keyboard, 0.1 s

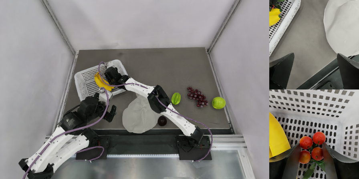R -195 922 617, -42 56 71, 86 -1 51, 42. L -166 776 319, 49 60 64, 79 0 -61, 87. Camera 963, -3 87 49, 100 3 0

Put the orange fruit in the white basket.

R> f3 x42
